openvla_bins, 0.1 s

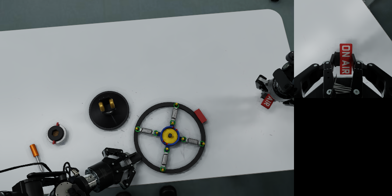R 395 -10 1042, 9 15 98, 82 55 -16, 41. L -38 188 1012, 70 -25 67, -53 -82 24, 21. Camera 1044, 0 -29 -96

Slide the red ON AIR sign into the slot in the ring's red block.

128 128 128 128 128 128 0 128 128 128 128 128 128 0
